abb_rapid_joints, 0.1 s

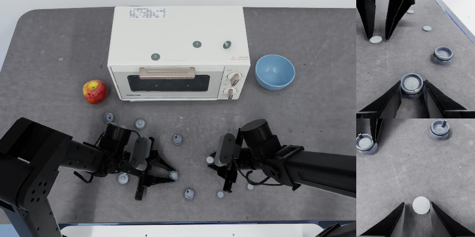R joints 30 92 30 6 -25 -33, 246 -76 12, 21 63 -75, 94 -34 -1, 30. L joints -24 110 34 13 62 61, 209 44 10, -16 -90 -41, -98 18 0, 26. Camera 5 23 779, 44 0 -90, -2 -100 -1
T_ROB_R: MoveAbsJ [30.3,91.9,30.2,6.3,-25.2,-32.8], vmax, fine, tool0;
T_ROB_R: g_MoveTo 29.6;
T_ROB_L: MoveAbsJ [-23.7,110.3,33.8,13.3,61.8,61.3], vmax, fine, tool0;
T_ROB_L: g_MoveTo 26.1;

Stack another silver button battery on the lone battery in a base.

T_ROB_R: MoveAbsJ [30.8,92.8,30.4,7.5,-24.1,-32.0], vmax, fine, tool0;
T_ROB_R: g_MoveTo 29.0;
T_ROB_L: MoveAbsJ [-23.9,110.1,33.7,13.0,60.6,61.1], vmax, fine, tool0;
T_ROB_L: g_MoveTo 20.7;
